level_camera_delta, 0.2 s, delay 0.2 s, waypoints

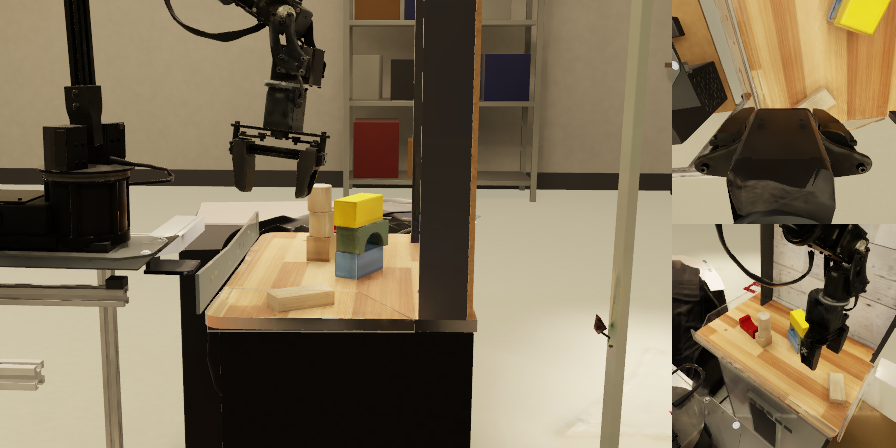R -61 127 869, -12 99 -7, 97 10 -24, 51. Camera 242, 0 19 98, 100 0 0

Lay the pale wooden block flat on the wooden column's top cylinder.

R515510485500522496488
